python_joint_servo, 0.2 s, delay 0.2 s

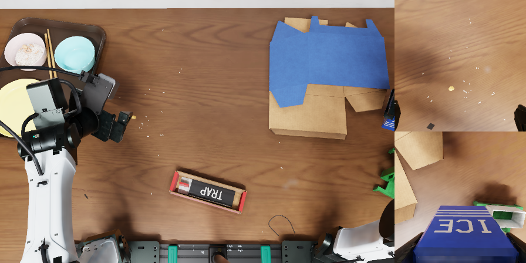R joints -24 95 84 -64 10 -4, 310 -429 183, 15 -26 -95, -39 -90 19, 60. L joints 14 71 54 -38 30 34, 326 251 199, 61 -34 -72, -48 -88 1, 90. Camera 18 52 908, 33 1 -94, 0 -100 -1
right.servo_j([-0.413, 1.664, 1.460, -1.112, 0.176, -0.076])
right.gripper.move(0.060)
left.servo_j([0.247, 1.244, 0.950, -0.663, 0.521, 0.586])
left.gripper.move(0.090)

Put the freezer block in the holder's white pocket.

right.servo_j([-0.661, 1.649, 1.465, -1.074, 0.250, -0.231])
right.gripper.move(0.046)
